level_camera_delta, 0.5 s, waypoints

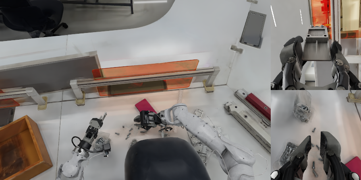R -20 1078 414, -92 39 -1, -6 -10 99, 17. L -206 1009 391, 44 -6 90, -8 99 10, 49. Camera 1257, -2 87 50, 100 2 0

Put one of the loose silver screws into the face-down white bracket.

R578574521525472453499 L525468472512494468456
